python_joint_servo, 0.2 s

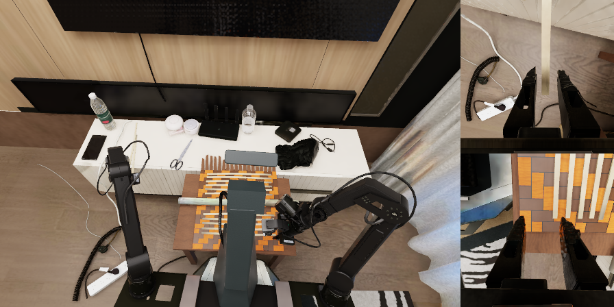R joints 61 79 -29 8 -15 -39, 134 -133 125, -1 38 -92, 100 4 1, 29. L joints 31 111 -56 -13 -18 7, 372 514 7, 37 9 -92, 23 -97 -1, 22. Camera -147 26 1049, 56 3 -83, 6 -100 1
right.servo_j([1.069, 1.376, -0.504, 0.147, -0.262, -0.672])
right.gripper.move(0.029)
left.servo_j([0.536, 1.946, -0.983, -0.233, -0.317, 0.129])
left.gripper.move(0.022)

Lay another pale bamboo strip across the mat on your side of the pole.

right.gripper.move(0.030)
left.servo_j([0.538, 1.946, -0.976, -0.237, -0.318, 0.124])
left.gripper.move(0.021)
